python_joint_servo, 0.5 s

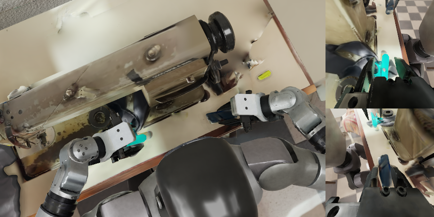R joints 34 -57 -14 -37 24 12 58, 122 -139 34, 20 74 -64, 96 -28 -3, 26. L joints -1 64 -9 -44 -24 33 -59, 150 73 35, 0 -74 -67, -100 0 0, 44. Camera 30 52 912, 18 -7 -98, -36 -93 0
right.servo_j([0.598, -1.002, -0.248, -0.643, 0.421, 0.206, 1.013])
right.gripper.move(0.026)
left.servo_j([-0.023, 1.112, -0.150, -0.764, -0.411, 0.573, -1.028])
left.gripper.move(0.044)

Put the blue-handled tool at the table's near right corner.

right.servo_j([0.748, -0.864, -0.487, -0.438, 0.506, 0.148, 0.997])
right.gripper.move(0.000)
left.gripper.move(0.045)
